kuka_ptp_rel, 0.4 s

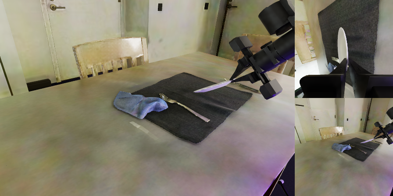R joints -8 98 57 -9 -4 85, 435 -44 115, 66 -1 -75, -75 2 -66, 2. Camera 194 512 331, 66 -58 -47, -64 -77 3

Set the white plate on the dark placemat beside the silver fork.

PTP_REL {A1 -0.29, A2 4.49, A3 2.53, A4 2.18, A5 0.27, A6 0.15}
GRIP(0.0)
